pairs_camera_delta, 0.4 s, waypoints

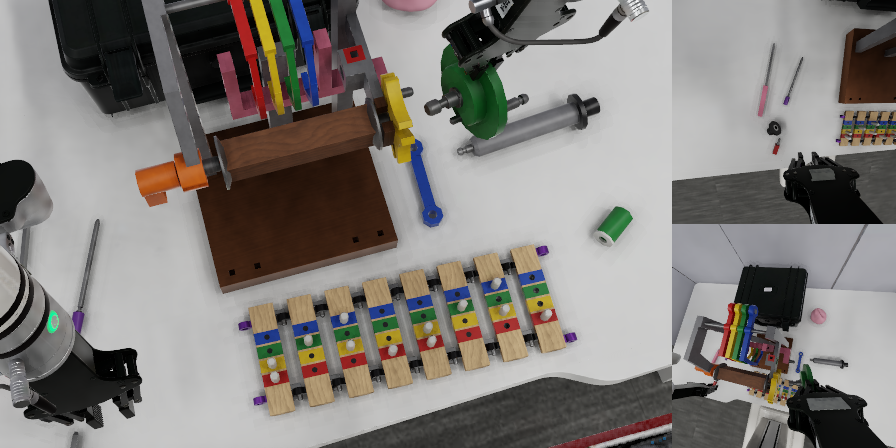R 104 -117 643, -17 26 95, 87 -41 26, 8. L -184 147 728, 15 50 86, 95 -31 2, 22. Camera 822, 0 -34 -94

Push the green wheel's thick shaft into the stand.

R: position x=-7 y=-20 z=-3 rotation rx=+1.5 ry=+5.6 rz=+5.9 grip=-8 | L: position x=-17 y=+8 z=+9 rotation rx=+0.8 ry=+0.7 rz=+7.8 grip=+1
